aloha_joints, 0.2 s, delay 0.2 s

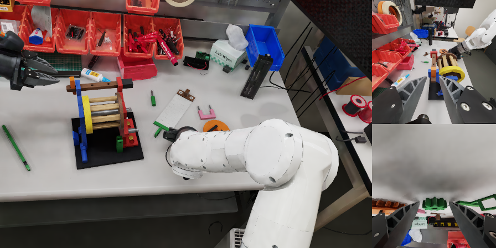R joints 40 -80 -74 -105 -8 19 23, 586 -166 15, 70 -9 -71, 12 99 0, 61. L joints -31 -45 54 -48 -97 -2 -80, 565 220 225, 23 -83 -50, -96 -28 3, 26. Camera -15 -8 858, 60 -15 -79, 0 -98 18
[-0.535, -0.782, 0.941, -0.846, -1.697, -0.038, -1.399, 0.31, 0.697, -1.401, -1.285, -1.832, -0.132, 0.340, 0.407, 0.74]

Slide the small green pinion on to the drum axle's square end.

[-0.535, -0.782, 0.941, -0.846, -1.697, -0.038, -1.399, 0.31, 0.697, -1.401, -1.283, -1.828, -0.129, 0.338, 0.409, 0.00]
